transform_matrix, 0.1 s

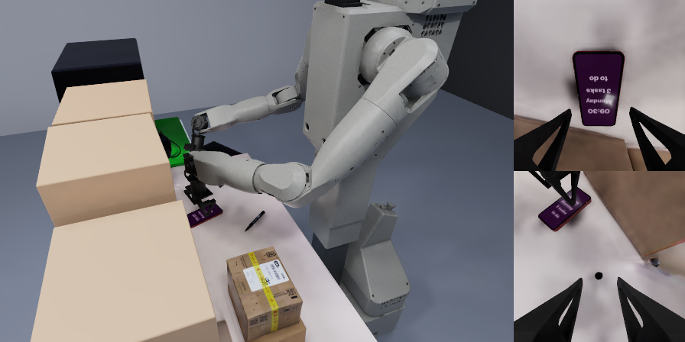R 505 -398 76, 31 53 -79, 86 -50 0, 54. L 525 -159 47, 0 0 -100, -31 95 0, 89. Camera 642 845 900, -27 -78 -56, -94 33 0
right matrix: 0.399 0.864 0.307 0.505 0.680 -0.504 0.533 -0.398 0.615 -0.004 -0.788 0.076; gripper: 0.054
left matrix: -0.950 -0.313 -0.003 0.525 -0.313 0.950 0.001 -0.159 0.003 0.002 -1.000 0.047; gripper: 0.089

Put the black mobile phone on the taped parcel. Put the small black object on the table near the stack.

right matrix: 0.402 0.862 0.309 0.505 0.677 -0.507 0.534 -0.397 0.617 -0.005 -0.787 0.073; gripper: 0.055
left matrix: -0.950 -0.311 -0.006 0.524 -0.311 0.950 -0.001 -0.161 0.006 0.001 -1.000 0.045; gripper: 0.090
